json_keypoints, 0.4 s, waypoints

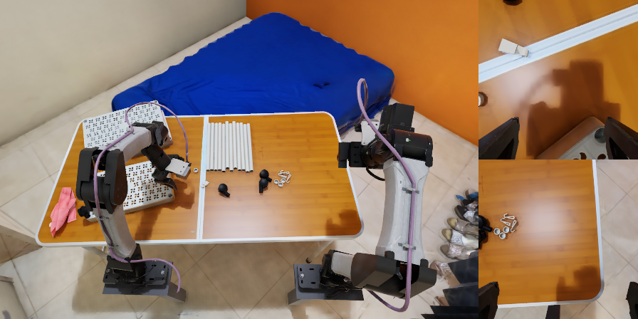R 274 -354 313, 47 0 -88, -2 -100 -1, 90. L 313 210 86, -21 -38 -90, -94 33 8, 61. Camera -137 -37 947, 53 2 -85, 2 -100 -1
{"right": {"points": [218.4, -354.5, 419.4, 275.3, -299.2, 314.0, 273.2, -408.8, 312.4]}, "left": {"points": [338.2, 256.2, 194.1, 274.5, 223.4, 89.5, 351.1, 196.8, 82.9]}}

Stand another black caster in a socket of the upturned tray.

{"right": {"points": [218.3, -354.4, 419.4, 275.2, -299.0, 314.1, 273.2, -408.6, 312.4]}, "left": {"points": [380.9, 177.1, 162.6, 306.2, 123.5, 75.3, 378.4, 84.1, 76.4]}}
